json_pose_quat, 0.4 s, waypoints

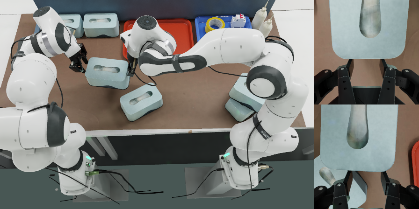R 370 125 184, 6 28 -96, 99 -12 3, 52. L 396 343 176, -5 -21 -98, -99 16 2, 52. Camera -292 11 1175, 43 -1 -90, -2 -100 0
{"right": {"position": [0.370, 0.125, 0.184], "rotation": [0.086, -0.740, -0.657, -0.117], "gripper": 0.052}, "left": {"position": [0.396, 0.343, 0.176], "rotation": [0.089, 0.643, -0.758, 0.063], "gripper": 0.052}}

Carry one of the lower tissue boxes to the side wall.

{"right": {"position": [0.356, 0.210, 0.190], "rotation": [0.140, -0.716, -0.669, -0.142]}, "left": {"position": [0.377, 0.360, 0.175], "rotation": [0.111, 0.663, -0.736, 0.086]}}
